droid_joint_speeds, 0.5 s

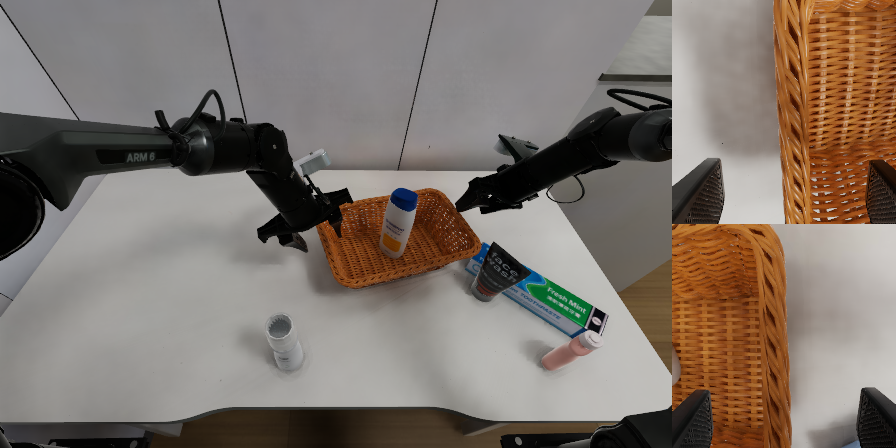R joints -13 112 -73 36 49 -46, 415 -291 120, 25 42 -87, 23 -90 -37, 61. L joints -36 117 -81 -19 46 -38, 339 14 118, 8 -34 -94, 23 -91 34, 61. Camera 0 -4 552, 65 -2 -76, -1 -100 1

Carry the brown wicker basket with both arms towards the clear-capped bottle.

[0.02, 0.03, 0.01, 0.02, -0.05, -0.01, 0.40, -0.02, 0.03, 0.01, -0.01, -0.04, 0.00, 0.40]
